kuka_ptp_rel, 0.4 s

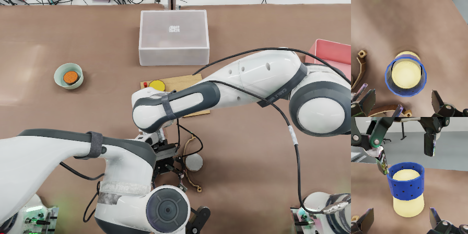R joints 32 61 40 -86 10 95 -130, 75 12 62, -85 -26 -46, -28 96 -3, 84. L joints -55 12 -34 -132 12 141 30, 17 14 123, 1 1 -100, -79 61 0, 84. Camera 19 -15 867, 37 1 -93, 0 -100 0

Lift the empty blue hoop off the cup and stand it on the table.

R: PTP_REL {A1 -0.70, A2 0.15, A3 0.71, A4 -0.45, A5 -0.50, A6 0.41, A7 0.40}
R: GRIP(84.6)
L: GRIP(84.3)
